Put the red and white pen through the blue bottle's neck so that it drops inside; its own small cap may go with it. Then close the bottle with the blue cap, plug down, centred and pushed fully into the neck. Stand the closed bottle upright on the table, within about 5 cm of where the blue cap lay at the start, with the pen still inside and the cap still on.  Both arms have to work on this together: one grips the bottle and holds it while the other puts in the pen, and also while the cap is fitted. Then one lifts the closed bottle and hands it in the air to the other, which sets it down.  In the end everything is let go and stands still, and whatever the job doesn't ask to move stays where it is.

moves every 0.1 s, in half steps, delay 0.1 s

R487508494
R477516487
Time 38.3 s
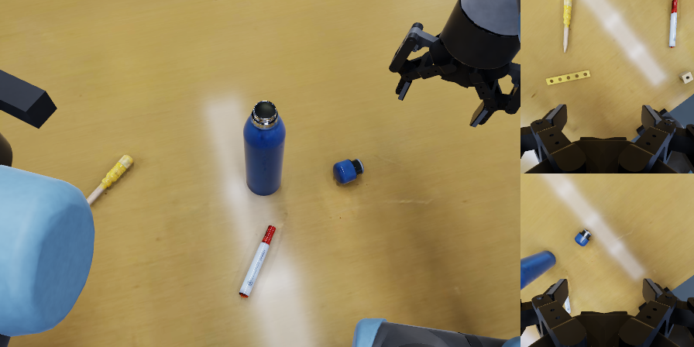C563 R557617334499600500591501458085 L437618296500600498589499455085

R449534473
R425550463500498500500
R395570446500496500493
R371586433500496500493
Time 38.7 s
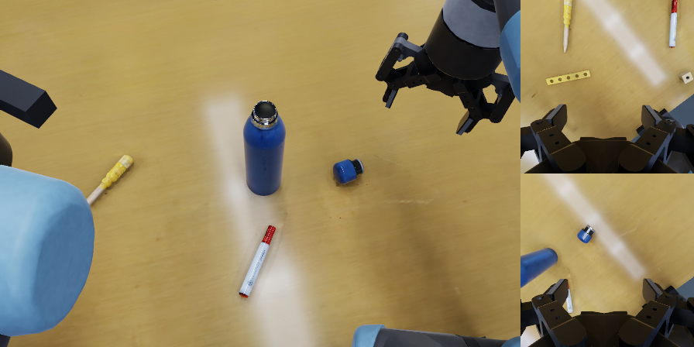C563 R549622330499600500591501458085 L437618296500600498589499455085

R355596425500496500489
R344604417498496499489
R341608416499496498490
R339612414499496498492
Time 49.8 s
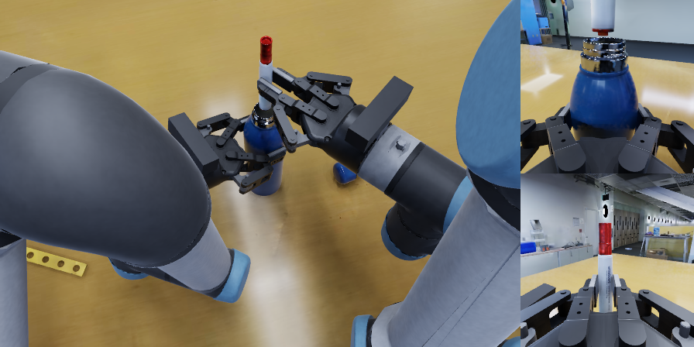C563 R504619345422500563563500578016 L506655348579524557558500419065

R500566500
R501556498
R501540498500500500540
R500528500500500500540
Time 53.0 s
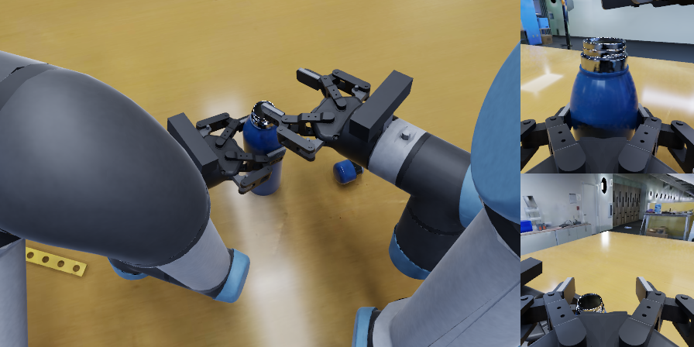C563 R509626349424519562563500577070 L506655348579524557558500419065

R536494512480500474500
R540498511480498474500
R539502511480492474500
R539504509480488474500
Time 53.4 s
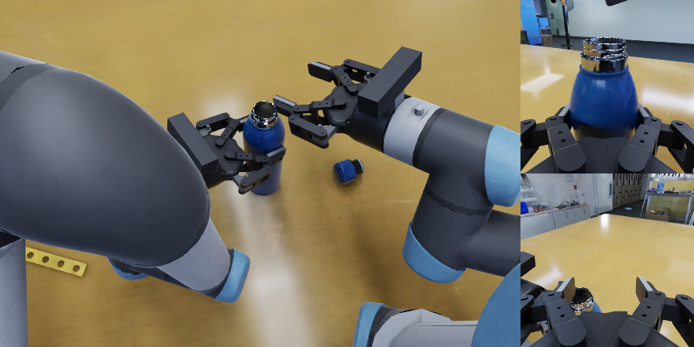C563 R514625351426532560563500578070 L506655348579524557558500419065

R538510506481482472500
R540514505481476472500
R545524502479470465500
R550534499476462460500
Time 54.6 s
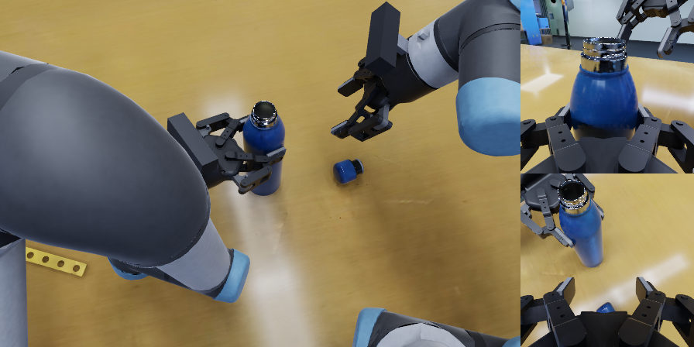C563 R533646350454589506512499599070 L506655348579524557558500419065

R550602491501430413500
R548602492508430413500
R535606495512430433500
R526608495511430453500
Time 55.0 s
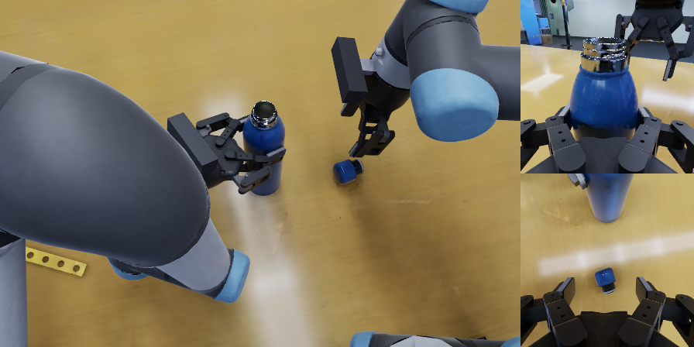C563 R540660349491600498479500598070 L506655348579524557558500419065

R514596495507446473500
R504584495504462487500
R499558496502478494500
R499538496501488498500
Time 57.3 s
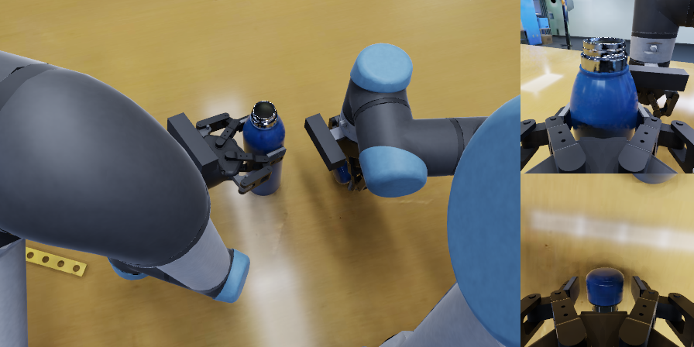C563 R541690349500600500459500591060 L506655348579524557558500419065

R502506501500500500460
R501500502500500500460
R501498502500500500460
hold
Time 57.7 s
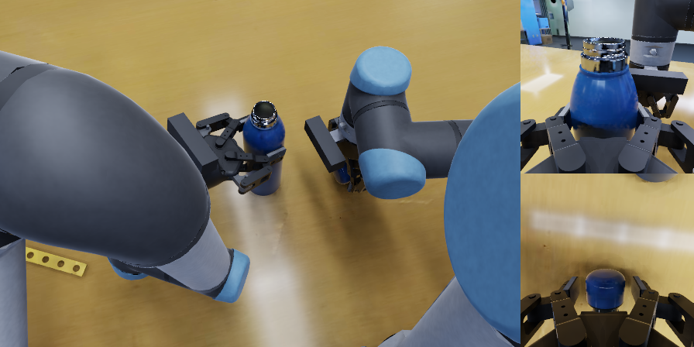C563 R541690348500600500459500591049 L506655348579524557558500419065

R501498502500500500460
R501498502500502500460
R501498502500502500460
R501480502500502500460
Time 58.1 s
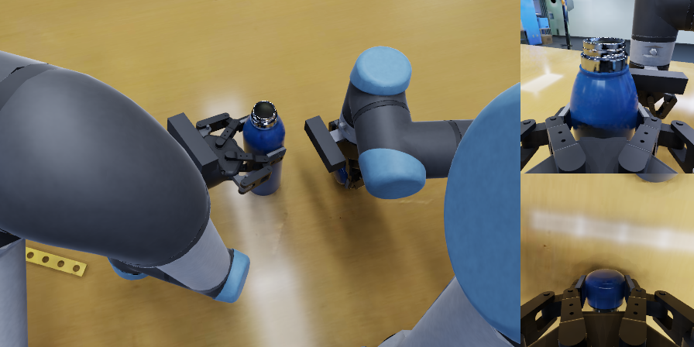C563 R541690348500600500459500591041 L506655348579524557558500419065

R501464502
R499430502498514508490
R498402501493528517490
R489370501490546535490
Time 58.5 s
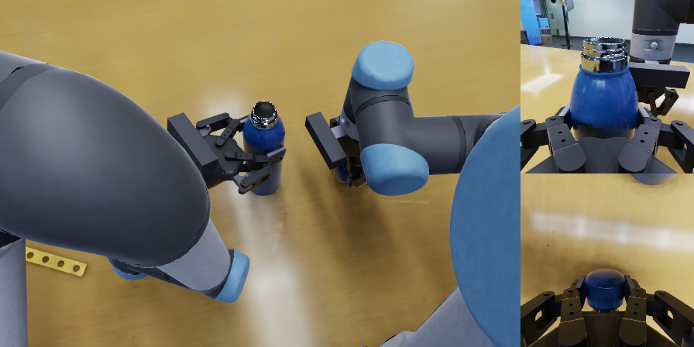C563 R541685348498600499462500592041 L506655348579524557558500419065

R485348502486560550490
R475332501489568563490
R468324502490574572490
R458320503496576576490
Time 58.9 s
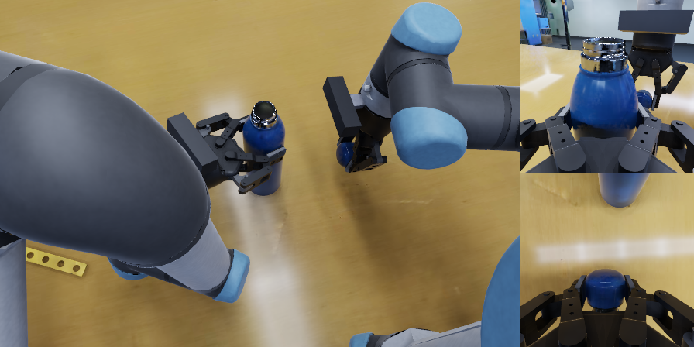C563 R539668348476597497485500599041 L506655348579524557558500419065

R451320505501578577490
R441322504507578579490
R432324504514578578490
R424330504520576576490
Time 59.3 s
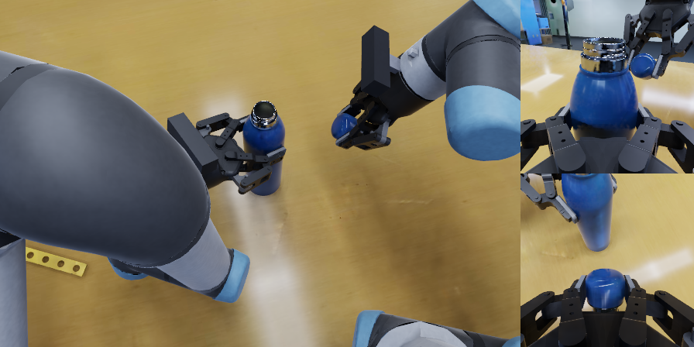C563 R533647349447584511518499598041 L506655348579524557558500419065

R416334504525576575490
R416354502529568566490
R417372500529562560490
R418396496527548551490
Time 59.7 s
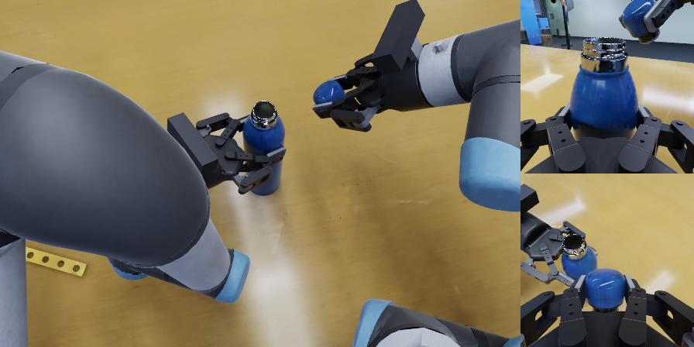C563 R523628350433564538549499587041 L506655348579524557558500419065

R419414494527536545490
R405442490521522535490
R393464489517512528490
R395490490512506518490
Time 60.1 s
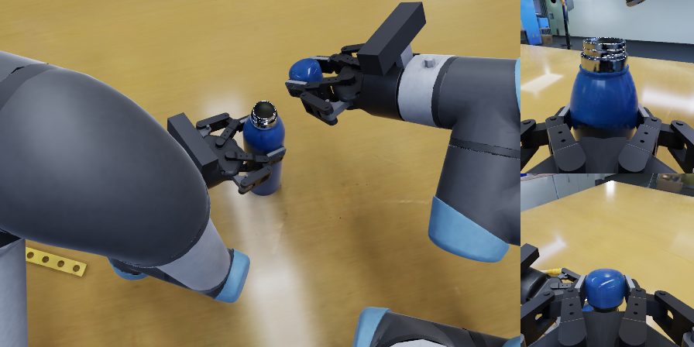C563 R512619350430547554561499579041 L506655348579524557558500419065

R401510491508502510490
R425524494503502505490
R447534496
R469528498
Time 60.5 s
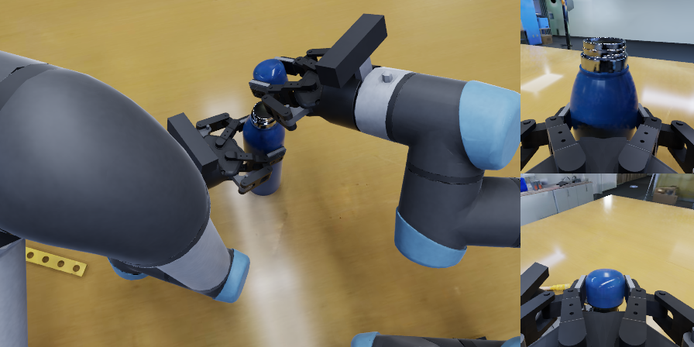C563 R502620349429543556562500579041 L506655348579524557558500419065

R484520498
R492512498
R496506499
R498504499
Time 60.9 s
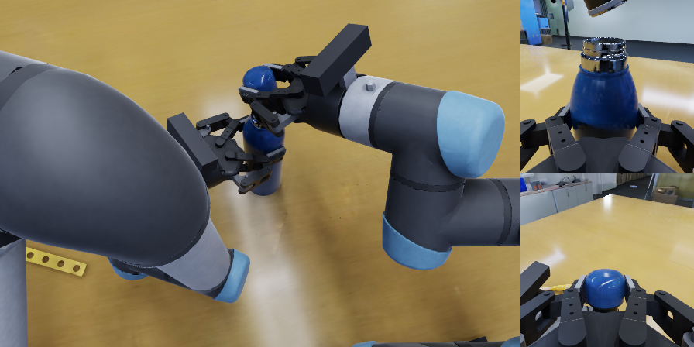C563 R500622349429543556562500579041 L506655348579524557558500419065

hold
hold
hold
hold
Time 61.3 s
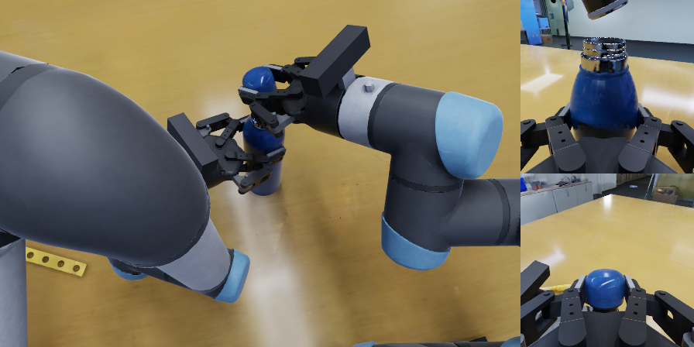C563 R499623349429543556562500579041 L506655348579524557558500419065

R498508499
R498516499
R498518499
R498520499
R500520500
R501518498503500505490
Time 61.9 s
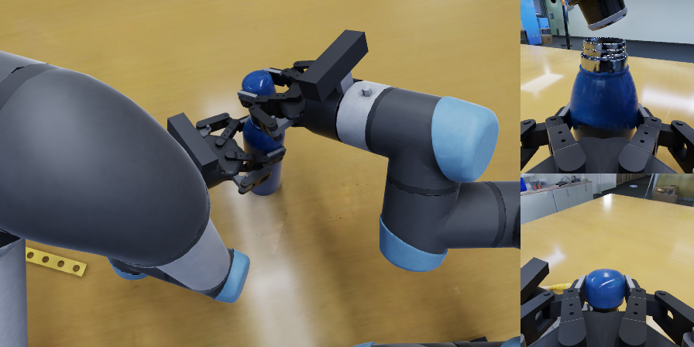C563 R499625349429543556562500579041 L506655348579524557558500419065

R502516499506500508490
R503514497511500513490
R505510497514500518490
R505508495518500524490
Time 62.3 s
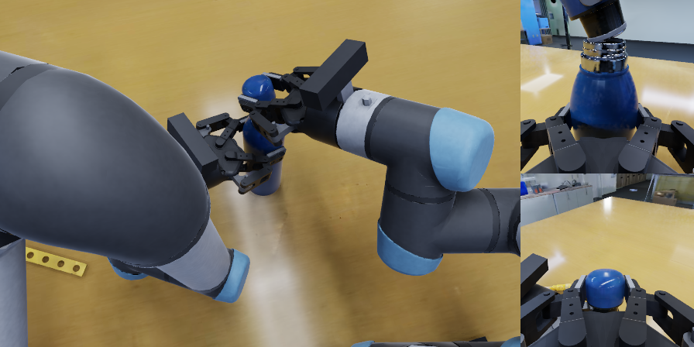C563 R499627348427537558562500579041 L506655348579524557558500419065

R507506496522500527490
R508506494524500532490
R510506492528500535490
R511508491528500535490
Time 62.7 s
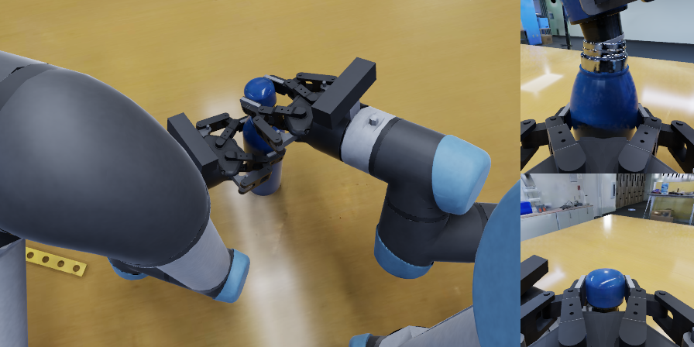C563 R500628348424524560562500578041 L506655348579524557558500419065

R511510491528500535490
R511516491523500529490
R508520492520500524490
R505520495516500519490
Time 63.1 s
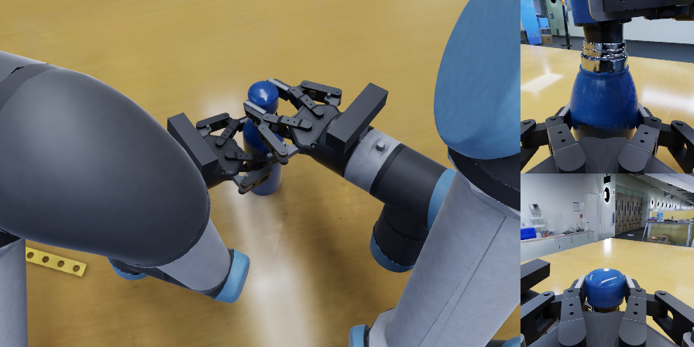C563 R501629347422507562562500578041 L506655348579524557558500419065

R505520497509500511490
R502520499507500506490
R502520501
R502516501
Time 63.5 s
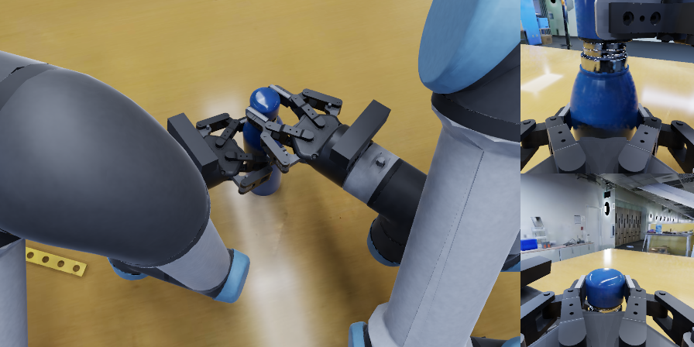C563 R502631347422500562562500578041 L506655348579524557558500419065

R501514502
R501514502
R501514502
R501512502
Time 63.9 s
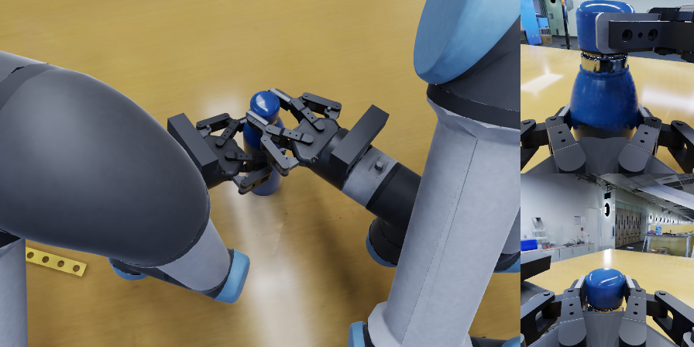C563 R502633347422500562562500578041 L506655348579524557558500419065

R501512502
R501508502
R501508502
R501508502
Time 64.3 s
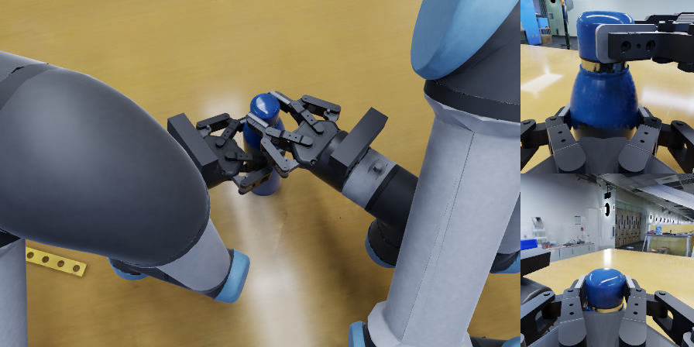C563 R502634347422500562562500578041 L506655348579524557558500419065

R502508501
R502508501
R502508501
R501508502
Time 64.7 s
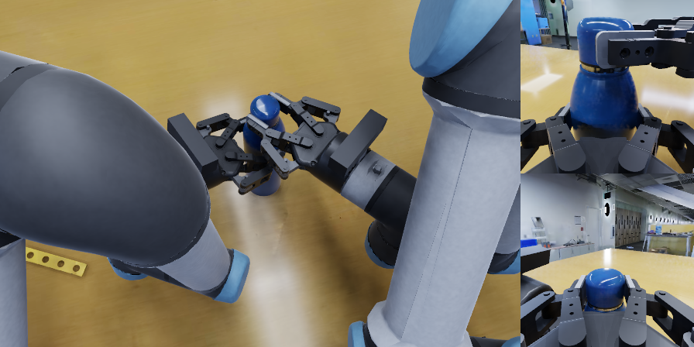C563 R502635347422500562562500578041 L506655348579524557558500419065

R501508502
R501508502
R501508502
R501506502
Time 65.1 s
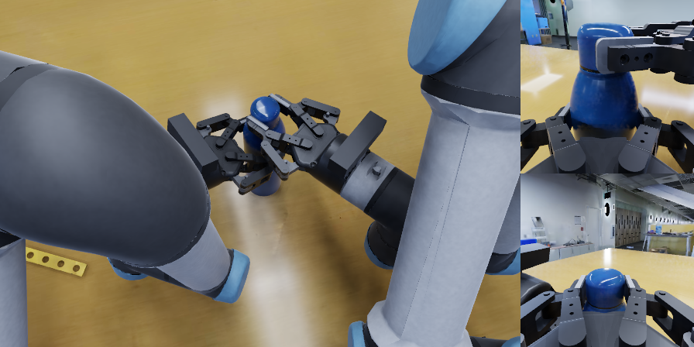C563 R502636347422500562562500578041 L506655348579524557558500419065

R501506502
R501508502
R500500500
hold
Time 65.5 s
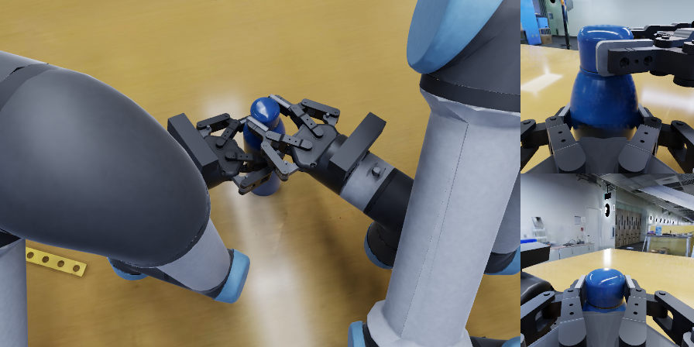C563 R502636347422500562562499578041 L506655348579524557558500419065

hold
hold
hold
hold
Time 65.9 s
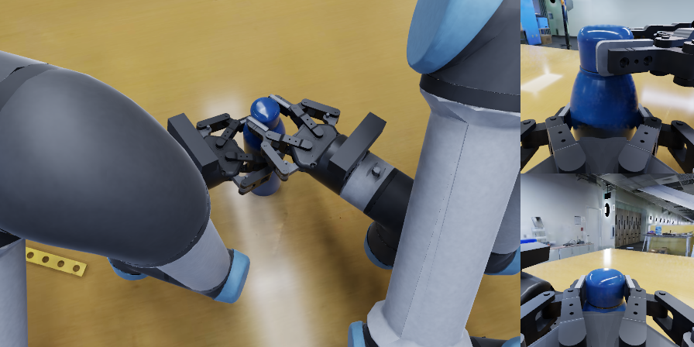C563 R502636347422500562562499578041 L506655348579524557558500419065

R502500499500500500540
R503500497500500500540 L499498502
R505500495500500500540
R508500492500500500540 L499496502
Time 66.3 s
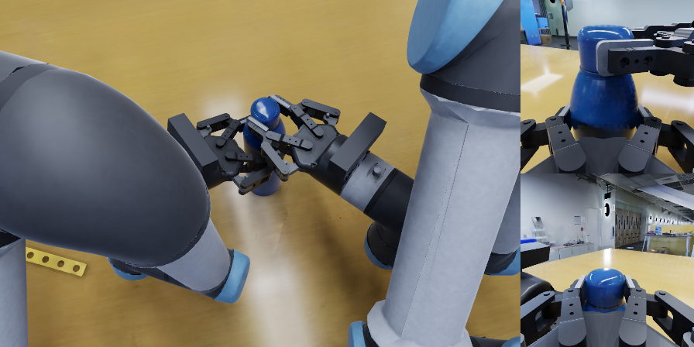C563 R502636346422500562562499578044 L506655348579524556558500419065

R510492492499500498540 L499496504
R512484493497500495527 L499494502
R514474494492500490513 L499494502
R517466492490500485500 L499494502
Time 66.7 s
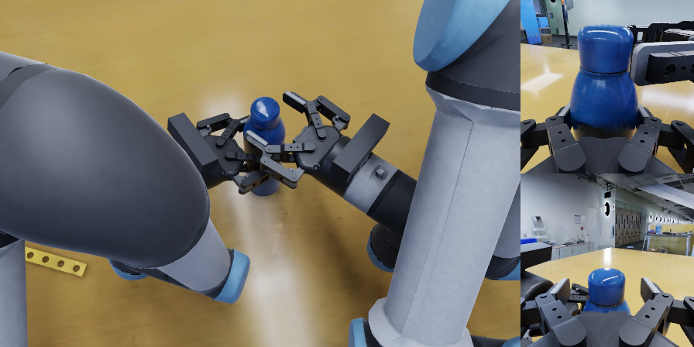C563 R503635345422501562562499578083 L506655348579525557558500419065

R519460493484500481500 L500494500
R519456491483500479500 L500494500
R519458491481500478500 L500494500
R520458489484500477500 L500494500
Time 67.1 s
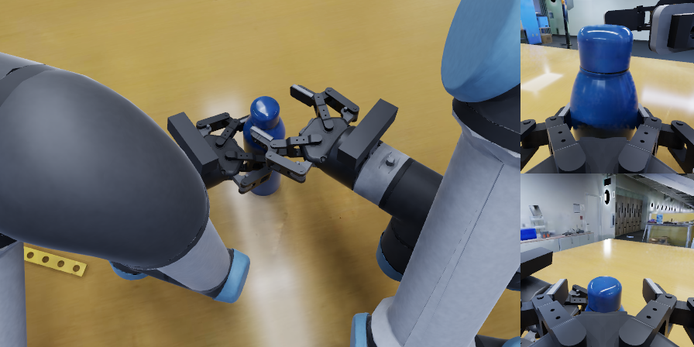C563 R505630345422512562562500578085 L506654348579525557558500419065

R518462488483498479500 L500494500
R518464488485498479500 L500496500
R517468490486494482500 L500496500
R517470490486490482500
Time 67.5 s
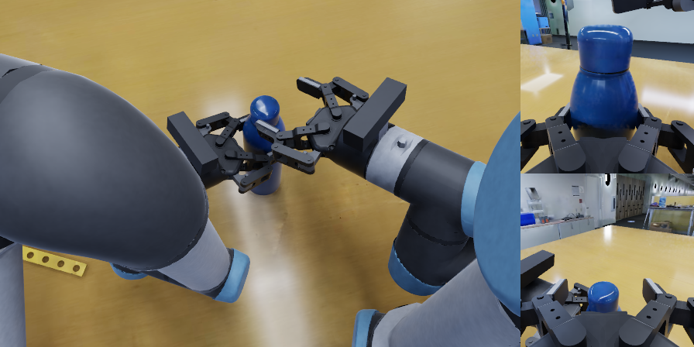C563 R507626344423523560561500579085 L506654348579524557558500419065

R517472492488486484500
R517472492490484485500
R518474495490482485500
R520474495492482485500 L500498500
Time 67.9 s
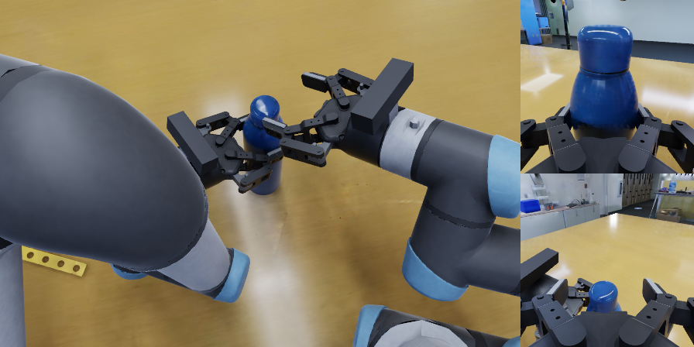C563 R509623343422531554557500582085 L506654348579524557558500419065

R524476496490482483500 L500490500
R528478497490480483500 L500482500
R535486499494478486500 L502464501
R541492501495474488500 L504450501500502500490
